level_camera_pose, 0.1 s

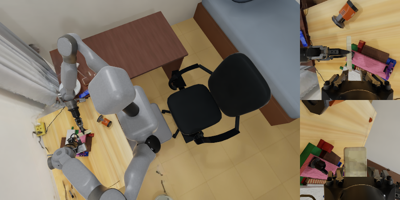R -479 1065 98, 29 44 -85, 52 -82 -24, 58. L -484 996 41, -28 91 31, 28 39 -88, 27. Camera 1188, 0 95 31, 100 0 0
R380766274529544415552418476058 L379749260472591531528539412027

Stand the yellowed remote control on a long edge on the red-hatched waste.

R379766270529538413550416480016 L379749260472591531528539412028
